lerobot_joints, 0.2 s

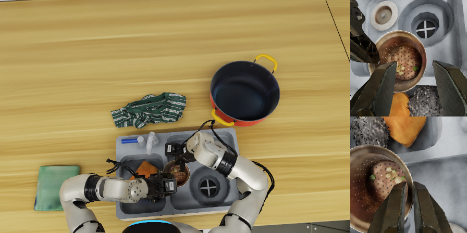R joints -64 -46 54 -9 32 64 59, 269 -48 167, -6 42 -90, 99 -10 -11, 7. L joints -59 40 -44 -46 -85 79 15, 193 -32 205, 22 -62 -75, -97 -3 -26, 34. Camera 30 -37 1081, 40 -1 -92, -5 -100 -1
{"right_j1.pos": -64.3, "right_j2.pos": -45.6, "right_j3.pos": 54.4, "right_j4.pos": -8.7, "right_j5.pos": 32.1, "right_j6.pos": 64.1, "right_j7.pos": 59.4, "right_grip.pos": 8, "left_j1.pos": -59.1, "left_j2.pos": 39.8, "left_j3.pos": -43.6, "left_j4.pos": -46.0, "left_j5.pos": -84.9, "left_j6.pos": 79.3, "left_j7.pos": 15.2, "left_grip.pos": 43}

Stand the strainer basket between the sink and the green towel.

{"right_j1.pos": -64.5, "right_j2.pos": -45.5, "right_j3.pos": 54.1, "right_j4.pos": -8.6, "right_j5.pos": 32.2, "right_j6.pos": 64.0, "right_j7.pos": 59.4, "right_grip.pos": 0, "left_j1.pos": -59.4, "left_j2.pos": 39.5, "left_j3.pos": -43.8, "left_j4.pos": -45.9, "left_j5.pos": -85.1, "left_j6.pos": 79.1, "left_j7.pos": 15.4, "left_grip.pos": 40}
